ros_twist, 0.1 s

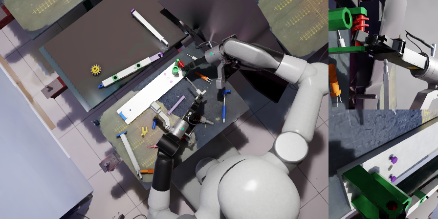R 493 -192 61, 30 65 -70, -1 73 68, 14. L 345 -148 113, 28 -93 -23, 0 -24 97, 14. Camera 329 67 1302, 6 -5 -100, -63 -77 0

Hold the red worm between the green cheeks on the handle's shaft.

right_twist: {linear: {x: 0.000, y: 0.000, z: 0.000}, angular: {x: 0.00, y: 0.00, z: 0.00}}
right_gripper: {position: 0.000}
left_twist: {linear: {x: -0.019, y: -0.072, z: -0.089}, angular: {x: 0.00, y: -0.03, z: 0.00}}
left_gripper: {position: 0.000}
